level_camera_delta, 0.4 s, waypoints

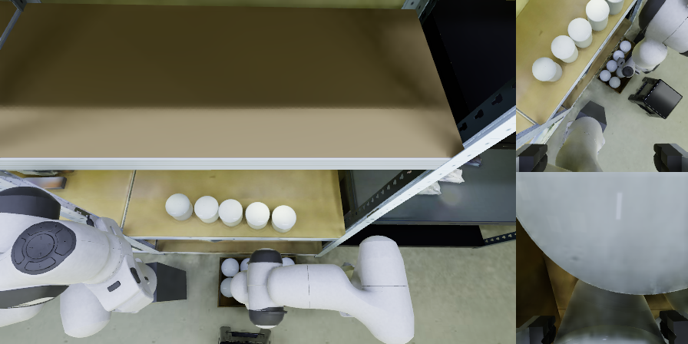R 63 1505 16, 43 90 0, -4 2 100, 78. L -271 650 61, 2 100 2, 58 0 -82, 78. Camera 1092, 1 91 41, 100 -1 0

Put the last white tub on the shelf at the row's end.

R503502499502498503499 L500499501499500500500
